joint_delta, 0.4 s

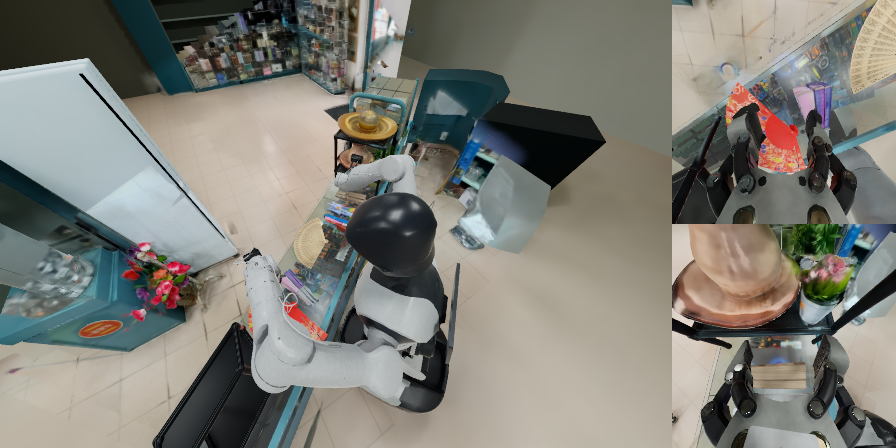R joints 70 -58 -103 -96 141 48 -56, 364 -671 206, -4 -90 -43, -100 3 3, 90. L joints 128 71 -129 -89 -51 7 -44, 512 105 158, 30 -18 -94, -50 -86 1, 60. Camera 84 307 1041, 25 -54 -80, -91 -41 -1

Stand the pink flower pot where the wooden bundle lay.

R379436472618682493429501 L500500500500500500500501
